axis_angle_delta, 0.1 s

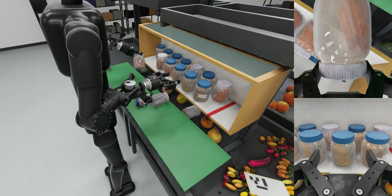R 405 -135 341, 99 11 -9, 11 -99 0, 86. L 378 310 302, 83 -12 -54, -22 83 -51, 72. Camera -9 -719 769, 31 71 -63, 91 -41 -1

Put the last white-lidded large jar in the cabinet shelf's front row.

right position: 0.0 0.0 0.0; rotation: -0.25 0.84 0.49 0.1; gripper: 8.7
left position: 2.1 -0.7 2.7; rotation: 0.83 -0.44 -0.35 15.5; gripper: 3.1
